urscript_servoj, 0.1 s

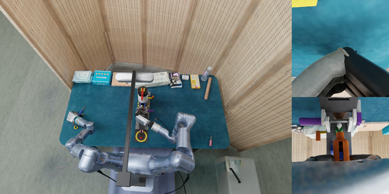R joints 76 -100 155 94 -69 -93 -286, 385 2 198, 91 2 -41, -1 100 3, 27, tips -9 103 116, -23 123 145, -29 85 92, -45 83 82, -60 78 70. L joints -19 -105 -53 -57 19 63 35, 398 550 18, 63 -17 -76, 26 97 0, 32, tips -2 92 117, 16 118 144, 19 65 66, 34 65 59, 50 71 53. Camera -83 -48 1322, 46 2 -89, 5 -100 0
servoj([1.3346, -1.7375, 2.6987, 1.6438, -1.1997, -1.6226, -4.9970]) # right
rq_move(183) # right
set_thumb([-0.009, 0.103, 0.116]) # right
set_index([-0.023, 0.123, 0.145]) # right
set_middle([-0.029, 0.085, 0.092]) # right
set_ring([-0.045, 0.083, 0.082]) # right
set_little([-0.060, 0.078, 0.070]) # right
servoj([-0.3316, -1.8253, -0.9320, -0.9971, 0.3320, 1.0914, 0.6021]) # left
rq_move(169) # left
set_thumb([-0.002, 0.092, 0.117]) # left
set_index([0.016, 0.118, 0.144]) # left
set_middle([0.019, 0.065, 0.066]) # left
set_ring([0.034, 0.065, 0.059]) # left
set_little([0.050, 0.071, 0.053]) # left

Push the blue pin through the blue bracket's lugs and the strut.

rq_move(255) # right
set_thumb([-0.010, 0.102, 0.117]) # right
servoj([-0.3592, -1.8448, -0.9323, -0.9432, 0.3380, 1.0695, 0.5876]) # left
rq_move(175) # left
